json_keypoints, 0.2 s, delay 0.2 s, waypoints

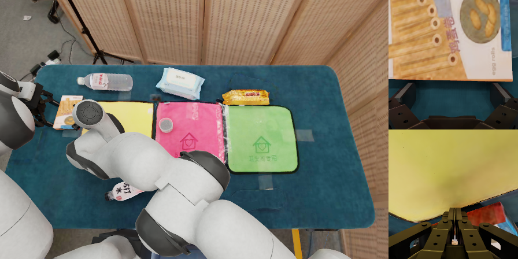R 494 477 23, 29 50 -81, -87 50 -1, 1. L 497 611 15, 2 -31 -95, -100 -7 0, 85. Camera 153 -4 850, 37 3 -93, 9 -100 0
{"right": {"points": [459.1, 417.1, 120.5, 503.5, 472.2, 23.0, 484.9, 482.8, 22.9]}, "left": {"points": [495.1, 648.2, 128.7, 444.6, 607.8, 14.8, 549.3, 614.9, 14.3]}}

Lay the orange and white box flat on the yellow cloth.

{"right": {"points": [459.7, 422.8, 127.4, 502.7, 478.4, 29.7, 485.0, 488.3, 29.6]}, "left": {"points": [495.9, 634.6, 130.6, 445.0, 593.9, 17.0, 549.7, 601.2, 15.9]}}
